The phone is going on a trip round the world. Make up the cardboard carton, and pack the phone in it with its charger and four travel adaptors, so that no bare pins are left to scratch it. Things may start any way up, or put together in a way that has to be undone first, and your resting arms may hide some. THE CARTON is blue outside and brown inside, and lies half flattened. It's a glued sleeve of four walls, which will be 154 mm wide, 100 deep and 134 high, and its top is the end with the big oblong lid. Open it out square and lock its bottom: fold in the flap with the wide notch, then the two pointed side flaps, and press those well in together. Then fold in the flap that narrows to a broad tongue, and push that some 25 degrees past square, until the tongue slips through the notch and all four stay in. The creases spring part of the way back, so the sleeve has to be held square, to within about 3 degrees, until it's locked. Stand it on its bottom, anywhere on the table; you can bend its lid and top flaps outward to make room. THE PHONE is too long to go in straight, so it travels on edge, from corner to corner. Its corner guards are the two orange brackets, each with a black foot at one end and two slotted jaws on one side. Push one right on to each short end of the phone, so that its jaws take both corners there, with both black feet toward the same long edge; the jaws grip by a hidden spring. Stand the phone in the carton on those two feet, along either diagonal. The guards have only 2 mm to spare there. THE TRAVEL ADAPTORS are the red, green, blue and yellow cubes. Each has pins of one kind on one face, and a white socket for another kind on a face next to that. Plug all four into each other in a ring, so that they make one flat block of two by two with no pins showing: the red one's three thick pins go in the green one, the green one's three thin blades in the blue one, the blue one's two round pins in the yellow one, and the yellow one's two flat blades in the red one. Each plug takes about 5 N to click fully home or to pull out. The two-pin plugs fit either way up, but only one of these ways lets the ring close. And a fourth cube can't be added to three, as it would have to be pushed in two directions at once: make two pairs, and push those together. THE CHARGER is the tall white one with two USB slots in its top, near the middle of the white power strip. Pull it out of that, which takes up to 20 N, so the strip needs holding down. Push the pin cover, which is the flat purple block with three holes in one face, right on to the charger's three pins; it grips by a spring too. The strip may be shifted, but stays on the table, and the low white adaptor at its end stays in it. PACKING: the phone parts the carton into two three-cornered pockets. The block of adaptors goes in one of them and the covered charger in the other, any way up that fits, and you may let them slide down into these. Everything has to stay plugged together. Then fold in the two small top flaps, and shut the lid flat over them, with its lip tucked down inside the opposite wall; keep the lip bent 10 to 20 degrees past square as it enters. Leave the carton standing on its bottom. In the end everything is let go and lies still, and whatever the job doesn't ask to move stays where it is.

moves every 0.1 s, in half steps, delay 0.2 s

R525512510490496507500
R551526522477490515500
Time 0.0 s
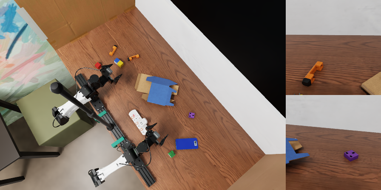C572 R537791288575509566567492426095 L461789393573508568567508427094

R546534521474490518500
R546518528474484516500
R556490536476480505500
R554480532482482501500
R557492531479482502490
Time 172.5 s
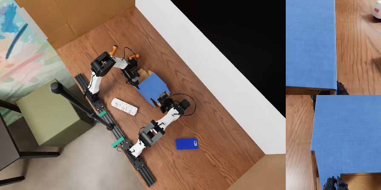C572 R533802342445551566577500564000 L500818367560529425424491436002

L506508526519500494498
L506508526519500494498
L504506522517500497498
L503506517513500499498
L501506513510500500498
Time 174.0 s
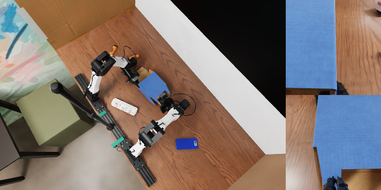C572 R533803342445552566577500564000 L501818370560531427423499436002

L499506504
R493524503 L499506502505500504498
R488548506 L500508500506500505498
R476570502495498506500 L500508500506500505498
R468586499490498510500 L500508500505502504498
R459588509489498512500 L498508499504502505498
R452590515488498513500 L498508499504502505498
R442574525487500515500 L497508498
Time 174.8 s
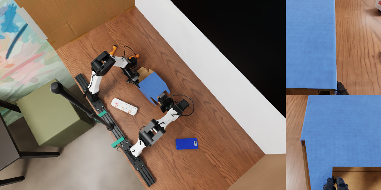C572 R534809345449551569577492564000 L501818370560532427423500436002

R433564531484500518500 L497508498
R434552523483500520500 L498508496
R434538519485498521500 L498506496
R440524511490494520500 L497506493
R442516505495492521500 L499506494
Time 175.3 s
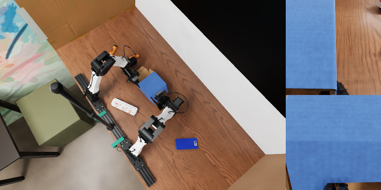C572 R531818351452554569578491562000 L501818371561533427423501436002

R461500482499490519500 L500506493
R481484461499490519500 L499506492
R492474453501490516500 L499506492
R495468442507490510500 L499506494497500508498
R494468434510490507500 L499506494497498508498
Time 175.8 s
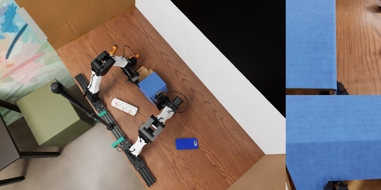C572 R530819350451556567580497560000 L501818370560533427422503437002

R471482434510490503500 L499506494497498508498
R454502437512492497500 L497506493497498508498
R444514444507494500500 L497506493497500508498
R452538470506496502500 L496506492498500506498
R463556493506496502500 L496506492498500506498
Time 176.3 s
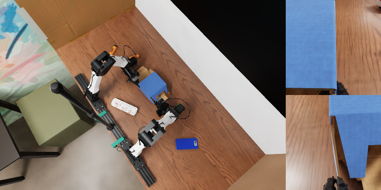C572 R528817337446554565578502563000 L501818371560533427423502436002

R466548495501496506500 L496506492498500506498
R465548494493498513500 L496506492498500506498
R464554496492498514500 L496506492
R467546494492498514500 L496506492
R468538487491498516500 L496506492
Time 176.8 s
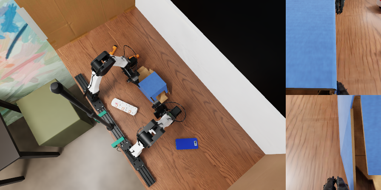C572 R526823337449553568577493563000 L501818371560533427423502436002

R493522503493498513500 L496506492
R513516519495498511500 L496506492
R524512542496498509500 L496506492
R524508552498498506500 L496506492
R505510558497498508500 L496506492
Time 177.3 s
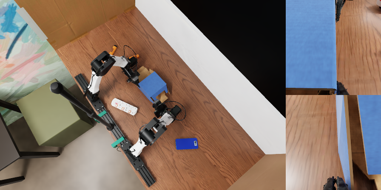C572 R527826339448553567577496563000 L501818371560533427423501436002

R489512563496498509500 L496506492
R478510551496496509500 L496506492
R477502542500496510500 L494506491
R479494529503496510500 L495506489
R481492523506496509500 L495506489
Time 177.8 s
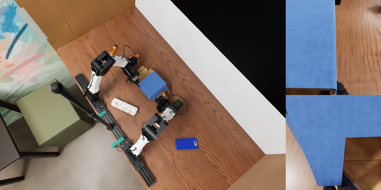C572 R531828348448555566578499563000 L501818371561533428423501436002

R505478506507494507500 L495506489
R529466491507494507500 L494506491
R543462485511494505500 L495506494
R563464491513496502500 L495506494
R568478495509498501500 L495506494
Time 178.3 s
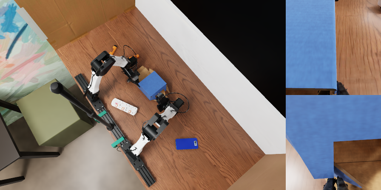C572 R533825349447555564578502562000 L501818371561533428423501436002

R548496498506496502500 L495506494
R548504515506500502500 L495506494
R551508532 L495506494
R549508535501504506500 L495506494
R553510536500506507500 L495506494
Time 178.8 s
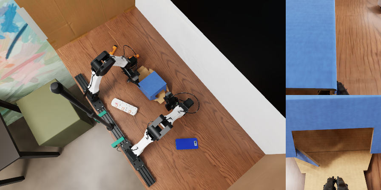C572 R547818350449553568579497562000 L501818371561533428423501436002

R557508537499508509500 L495506494
R554512532497508510500 L495506494
R543528539496506512500 L495506494
R537542551496504512500 L495506494
R523546544496502512500 L495506494
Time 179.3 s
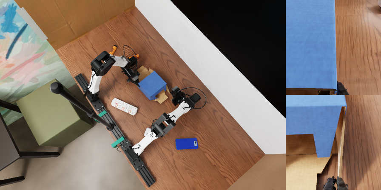C572 R559816360452553570581494559000 L501818371561533428423501436002

R491566533493502513500 L495506494
R466576530495500511500 L495506494
R460566521493498513500 L495506494
R459556505488498516500 L495506494
R456542483491498513500 L495506494
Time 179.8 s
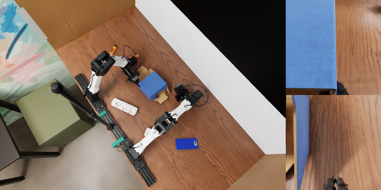C572 R565821368455551573582492557000 L501818371561533428423501436002

R443540463491498513500 L495506494
R426524459492496511500 L495506494
R427486472500494503500 L495506494
R424466496504492498500 L495506494
R416470511502492501500 L495506494
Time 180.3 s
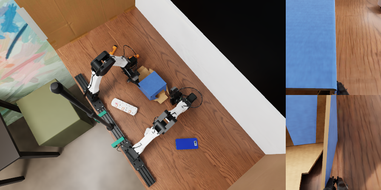C572 R556832363451552570582501557000 L501818371561533428423501436002

R426484513499494504500 L495506494
R425490512496492512500 L495506494
R426490510498488516500 L495506494
R427490512501486516500 L495506494
R442486485501486516525 L495506494
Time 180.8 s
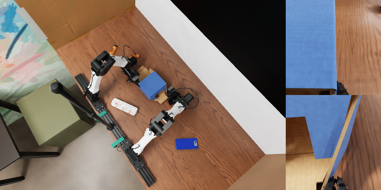C572 R553829363457555571583494555000 L501818371561533428423501436002

R453482459501486516525 L495506494
R454482462504486515516 L495506494
R478478452509488509526 L496506495498500506498
R499474440508490506526 L496506495498500506498
R498476442507492500523 L496506495498500506498
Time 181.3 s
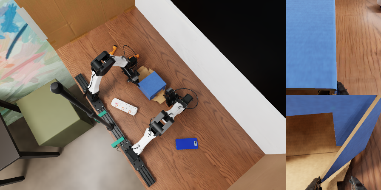C572 R549829359451555568581501558031 L501818371561533428423502436002

R491478459511492495511 L496506495498500506498
R468480472511490495516 L496506495
R457484474508490499511 L496506495
R452488495506492502506 L496506495
R450490518506494502500 L496506495
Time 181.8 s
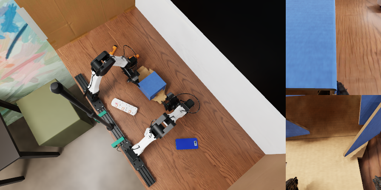C572 R548828350448554567579502561068 L501818371561533428423502436002

R448490534503496502500 L496506495
R439488540501496506500 L496506495
R443488535499498509500 L496506495
R450490528496500509500 L496506495
R459492519496500509500 L496506495
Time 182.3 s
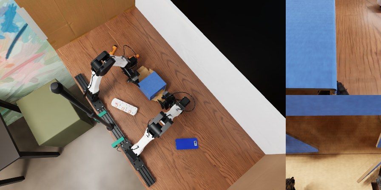C572 R542828355448553567577496563072 L501818371561533428423502436002

R456492520497498508500 L496506495
R453492518498496506500 L496506495
R450492518498494506500 L496506495
R447492518500494507500 L496506495
R444492519501492506500 L496506495
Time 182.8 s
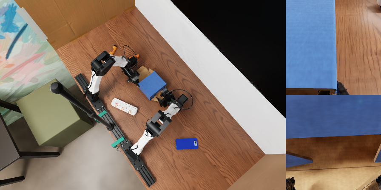C572 R541828359450553568580498560072 L501818371561533428423502436002

R444490516500490507500 L496506495
R445490514501490508500 L496506495
R444490516503490507500 L496506495
R445490514503490507500 L496506495
R446488510503488507500 L496506495
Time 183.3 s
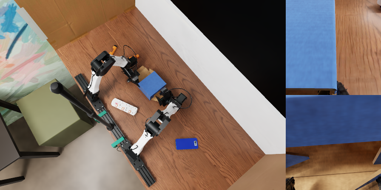C572 R540829360451554568581499559072 L501818371561533428423502436002

R447488508504488508500 L496506495
R448488507504488508500 L497506493
R448488507504488508500 L496506495
R448488507504488508500 L496506492
R454488506503488507500 L497506493
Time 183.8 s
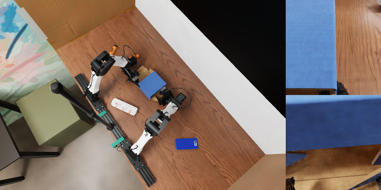C572 R539829361451555568581499559072 L501818371561533428423502436002

R470488503504492505500 L495506494498500506498
R487488501504496505500 L496506492
R500490500 L496506492
R503492500 L496506492
R504492501 L496506492
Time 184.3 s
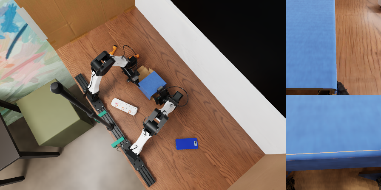C572 R532828362446553566578501563072 L501818371561533428423501436002

R507494500 L496506492
R507494500 L496506492
R507496500 L496506492
R506496502 L496506492
R507496500 L496506492
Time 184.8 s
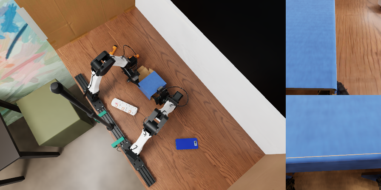C572 R532828362445552566578502563072 L501818371561533428424501436002

R507496500 L496506492
R506496502 L496506492
R506496502 L496506492
R519496487 L496506492
R536494471 L496506492
R551496453 L496506492
R572502441500504493500 L496506492
R570510444500506490500 L496506492
R569514442499504487490 L496506492
R567518435495502489490 L496506492
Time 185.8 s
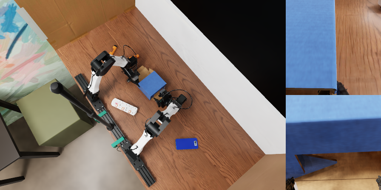C572 R536824355443548566577503564072 L501818371561533428424501436002

R562522446495502489495 L496506492
R562530449497502490471 L496506492
R549540446492502494471 L496506492
R546548447491502496487 L496506492
R537556455488502499500 L496506492
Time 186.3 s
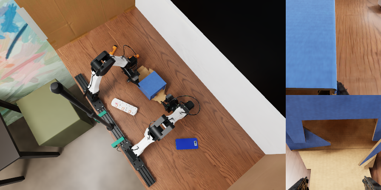C572 R546820346445548569577498563041 L501818371561533428424501436002

R527570466487500501500 L496506492
R518582471485500504500 L496506492
R514588473484502505500 L496506492
R513582472483504507500 L496506492
R512578474483504507500 L496506492
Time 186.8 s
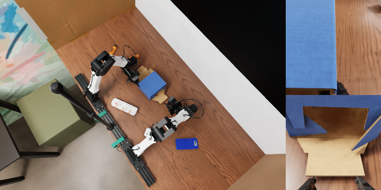C572 R551820342446548569576493564034 L501818371561533428424501436002

R510578475483504507500 L496506492
R509582477481504506500 L496506492
R509584477481504506500 L496506492
R508578476481504506500 L496506492
R506574475481504506500 L496506492
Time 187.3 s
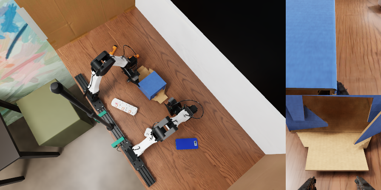C572 R551823342446548569576493564034 L501818371561533428424501436002

R508570476481504506500 L496506492
R506570475481504506500 L496506492
R506570475481504506500 L496506492
R506570475481504506500 L496506492
R505564476483504507500 L496506492
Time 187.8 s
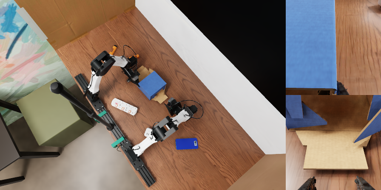C572 R551824342446548569576493564034 L501818371561533428424501436002

R503544482486504505500 L496506492
R501522491492502501500 L496506492
R498508496 L496506492
R497504498 L496506492
R496502499 L496506492
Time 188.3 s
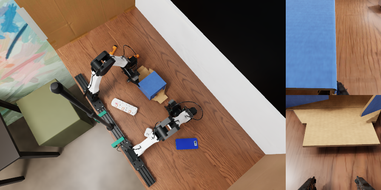C572 R552832339446552566577499564034 L501818371561533428424501436002

R496502499 L496506492
R496500499 L496506492
L496506492
L496506492
L496506492
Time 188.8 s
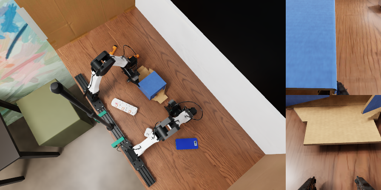C572 R552832339446552566577500563034 L501818371561533428424501436002

R501476513502498501500 L496506492
R504454522502494501500 L496506492
R496452539503494500506 L496506492
R494462550506496495506 L496506492
R479474549504496498500 L496506492
R482474539 L496506492
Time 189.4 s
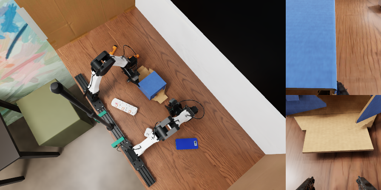C572 R552829341445552565577502564038 L501818371561533428424501436002

R487472532503498500510 L496506492
R492470529506500499510 L496506492
R492468531507500497505 L496506492
R488468531507498497500 L496506492
R486466529507498497500 L496506492
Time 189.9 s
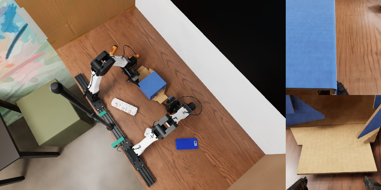C572 R549829345444552564577503564049 L501818371561533428424501436002

R484466528507498497500 L496506492
R486464527507498497500 L496506492
R488464521506498499500 L496506492
R490462517507498497500 L496506492
R494462515508498496500 L496506492
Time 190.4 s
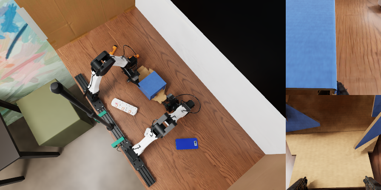C572 R548829349444552564577504564049 L501818371561533428424501436002

R495462514508498496500 L496506492
R493462513508496496500 L496506492
R493462513508496496500 L496506492
R496464512508498496500 L496506492
R499470512506498495500 L496506492
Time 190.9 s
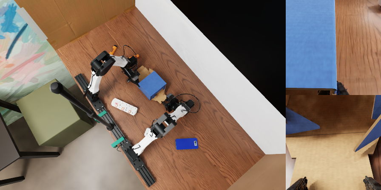C572 R547829349444552564577504564049 L501818371561533428424501436002

R499482504 L496506492
L496506492
L496506492
L496506492
L496506492
